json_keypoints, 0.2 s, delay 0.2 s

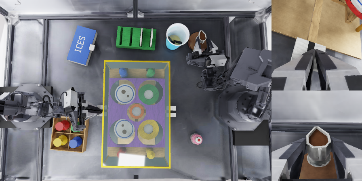R 295 -293 70, 99 9 -8, 9 -100 -1, 33. L -21 150 87, -6 -86 -51, -92 -15 36, 0. Camera -2 -7 865, 9 1 -100, 0 -100 -1
{"right": {"points": [175.7, -303.6, 79.7, 292.4, -266.5, 70.3, 297.2, -319.0, 69.8]}, "left": {"points": [-14.0, 253.3, 148.0, -29.9, 148.5, 90.8, -11.4, 151.5, 83.7]}}

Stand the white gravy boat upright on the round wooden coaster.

{"right": {"points": [173.8, -308.0, 76.1, 291.0, -277.0, 64.1, 294.6, -318.5, 64.2]}, "left": {"points": [-14.0, 253.2, 148.1, -29.9, 148.4, 91.0, -11.4, 151.4, 83.9]}}
